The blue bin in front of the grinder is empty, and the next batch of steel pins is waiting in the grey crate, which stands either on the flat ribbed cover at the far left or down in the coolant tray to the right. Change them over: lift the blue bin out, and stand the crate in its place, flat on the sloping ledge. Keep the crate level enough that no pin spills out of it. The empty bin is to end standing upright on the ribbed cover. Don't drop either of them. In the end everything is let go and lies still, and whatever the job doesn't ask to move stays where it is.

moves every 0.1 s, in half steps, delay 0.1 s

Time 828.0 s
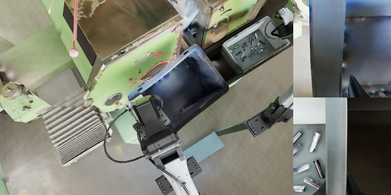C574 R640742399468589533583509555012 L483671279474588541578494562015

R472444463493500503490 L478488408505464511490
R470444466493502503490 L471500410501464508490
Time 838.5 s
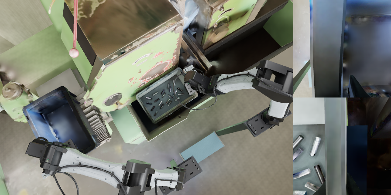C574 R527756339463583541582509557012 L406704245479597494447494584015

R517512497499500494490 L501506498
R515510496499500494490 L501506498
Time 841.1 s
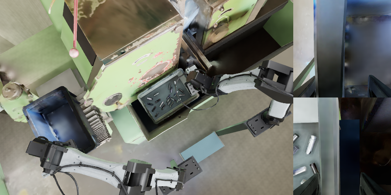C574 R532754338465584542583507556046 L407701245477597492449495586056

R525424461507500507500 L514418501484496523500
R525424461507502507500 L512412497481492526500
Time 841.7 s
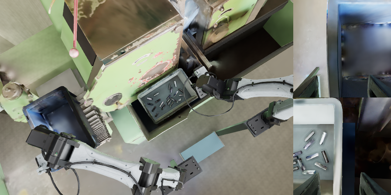C574 R537739332460579546582507557046 L410684247462591485450494586056

R504502495 L497500490493494503500
R503504492 L499502492494494501500
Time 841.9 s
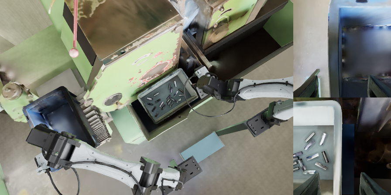C574 R537738332460579547582507557046 L410683247461591484450494586056

R503504492 L497504493494494501500
R503504492 L497502493496494499500
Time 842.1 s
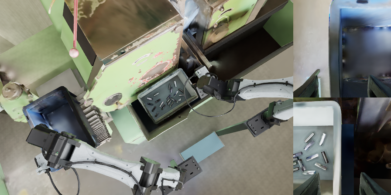C574 R537738331461579548582507557046 L410683246461591483449495586056

R501504496 L498504496
L497506498
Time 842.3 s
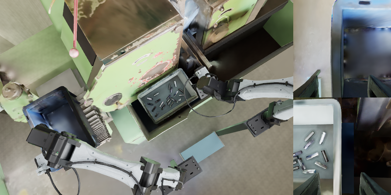C574 R538738331461579548582507556046 L410682246461590482448495585056

L496512499
L497512500
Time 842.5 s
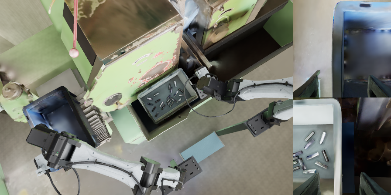C574 R538738331461579547583507556046 L410681245461590481447495585056

L496512502
L498512503
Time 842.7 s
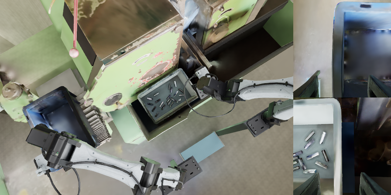C574 R538738331461579547583507556046 L410681245461590481447495585056

L496512502
L499510502
L499506502
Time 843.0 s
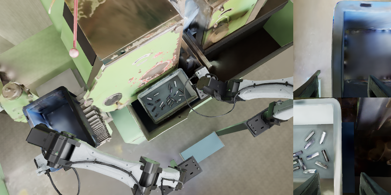C574 R538738331461579547583507556046 L410682246462590480447496585056

hold
hold
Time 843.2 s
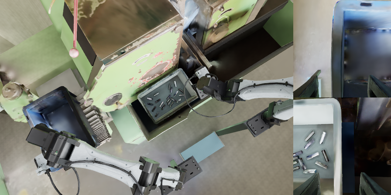C574 R538738331461579547583507556046 L410683246462590480447496585056

hold
hold
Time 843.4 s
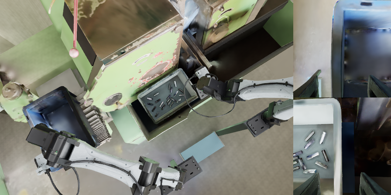C574 R538738331461579547583507556046 L410683246462590480447496585056

hold
hold
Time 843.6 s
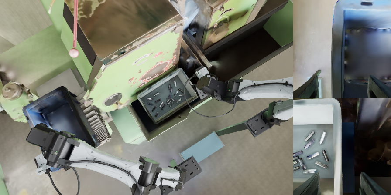C574 R538738331461579547583507556046 L410683246462590480447496585056

hold
hold
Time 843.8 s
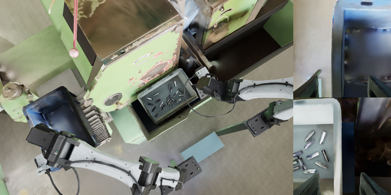C574 R538738331461579547583507556046 L410683246462590480447496585056

hold
hold
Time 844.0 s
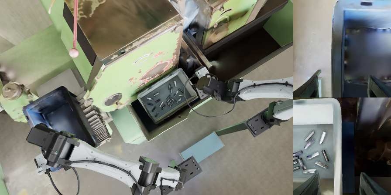C574 R538738331461579547583507556046 L410683246462590480447496585056

hold
hold
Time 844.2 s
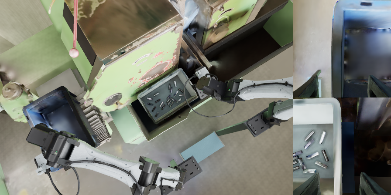C574 R538738331461579547583507556046 L410683246462590480447496585056

hold
hold
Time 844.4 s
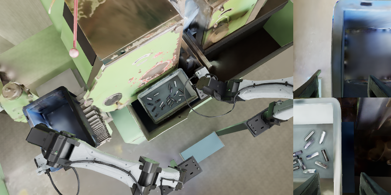C574 R538739331461579547583507556046 L410683246462590480447496585056

done
